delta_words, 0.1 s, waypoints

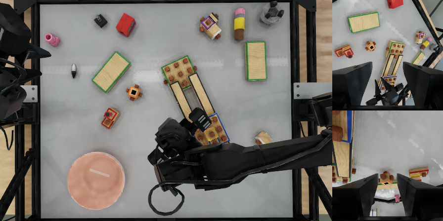R 6 614 -49, -41 85 33, -70 -6 -71, 28. L -235 387 90, 43 87 25, 63 -48 61, 45. Camera 716, -1 100 1, 100 1 0

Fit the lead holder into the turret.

R left 46 down 38 away 46 tipaway 3 ccw 13 tipleft 4 close 1 L up 1 tipaway 0 open 1
